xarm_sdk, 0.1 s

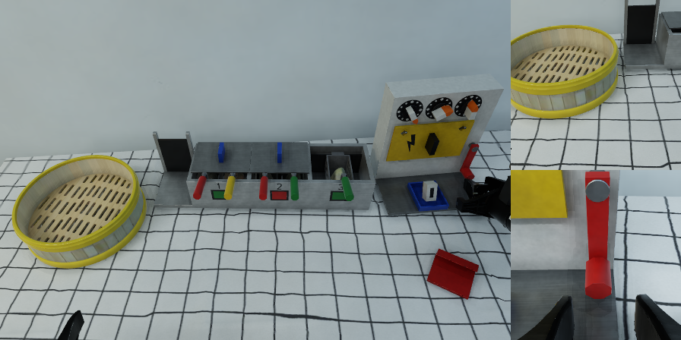R 477 -376 35, 93 3 -37, 4 -100 2, 34. L 178 292 165, 96 -2 -27, -3 -100 -2, 100. Camera 5 20 564, 71 3 -70, -1 -100 -5
right.set_servo_cartesian([477.3, -376.0, 34.8, 177.1, -68.3, 5.0])
right.set_gripper_position(289)
left.set_servo_cartesian([177.5, 291.7, 164.5, -175.2, -74.0, -6.3])
left.set_gripper_position(850)

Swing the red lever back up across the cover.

right.set_servo_cartesian([500.9, -372.4, 27.8, 179.4, -68.3, 3.1])
right.set_gripper_position(283)
left.set_servo_cartesian([177.5, 291.6, 164.6, -175.4, -74.0, -6.1])
